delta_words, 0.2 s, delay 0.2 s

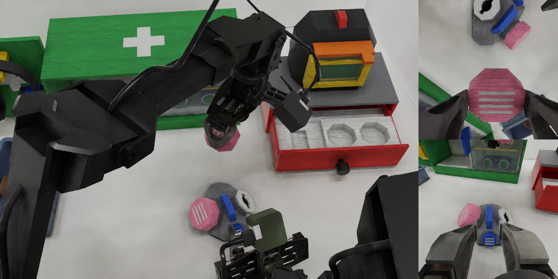R 54 737 313, -33 45 83, 93 3 36, 30. L 22 638 439, -25 96 -13, -47 -24 -85, 56. Camera 826, 0 83 55, 100 0 0

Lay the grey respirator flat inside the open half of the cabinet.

R down 12 cw 1 tipright 1 open 1 L right 1 up 13 away 9 tipaway 2 ccw 1 tipright 1 close 41
